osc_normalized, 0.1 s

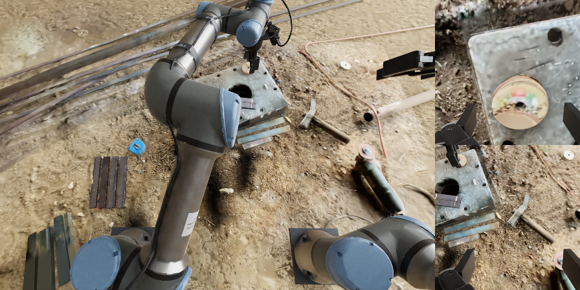R 375 -355 478, 46 1 -89, 3 -100 1, 88. L 772 -116 92, 0 0 -100, -98 -22 0, 87. Camera 76 25 813, 38 0 -92, 1 -100 0

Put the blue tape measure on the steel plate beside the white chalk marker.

[0.000, 0.000, 0.000, 0.000, 0.000, 0.000, -1.00, 0.001, 0.000, 0.003, 0.000, 0.000, 0.000, -1.00]
